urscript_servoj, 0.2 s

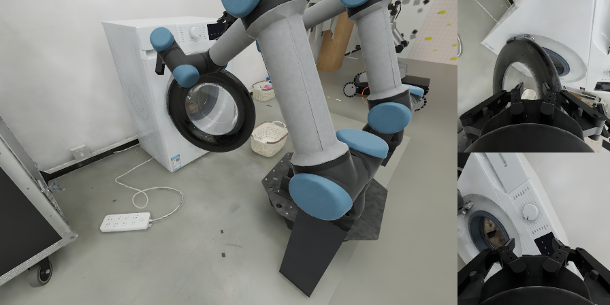R joints -178 -59 86 -187 -85 -61, 825 -63 821, 93 12 -34, 36 -47 81, 85. L joints -183 -58 92 -159 -124 -51, 749 211 650, 44 -58 -68, 42 -54 73, 46. Camera -64 766 948, 56 -57 -60, -71 -70 0
servoj([-3.1058, -1.0376, 1.5077, -3.2615, -1.4854, -1.0641]) # right
rq_move(1) # right
servoj([-3.1906, -1.0060, 1.6010, -2.7687, -2.1685, -0.8928]) # left
rq_move(117) # left

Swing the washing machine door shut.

servoj([-3.1287, -1.0634, 1.5352, -3.2419, -1.4439, -1.0187]) # right
rq_move(0) # right
servoj([-3.2241, -1.0182, 1.6346, -2.8627, -2.1132, -1.0029]) # left
rq_move(116) # left
